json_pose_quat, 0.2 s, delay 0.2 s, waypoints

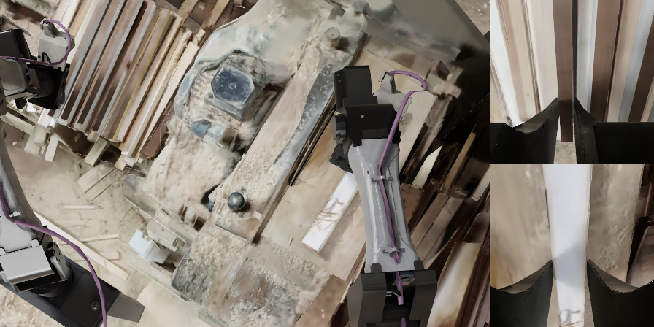R 438 -45 363, 28 -16 -95, -4 -99 16, 34. L 313 591 179, 47 9 -88, 17 -98 -1, 14. Camera 73 -29 1392, 25 15 -96, 52 -86 0
{"right": {"position": [0.438, -0.045, 0.363], "rotation": [0.082, 0.986, -0.009, 0.142], "gripper": 0.034}, "left": {"position": [0.313, 0.591, 0.179], "rotation": [0.024, -0.966, -0.084, -0.243], "gripper": 0.014}}

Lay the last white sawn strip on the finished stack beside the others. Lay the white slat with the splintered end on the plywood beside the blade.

{"right": {"position": [0.439, -0.044, 0.368], "rotation": [0.081, 0.986, -0.009, 0.143], "gripper": 0.056}, "left": {"position": [0.313, 0.592, 0.183], "gripper": 0.032}}
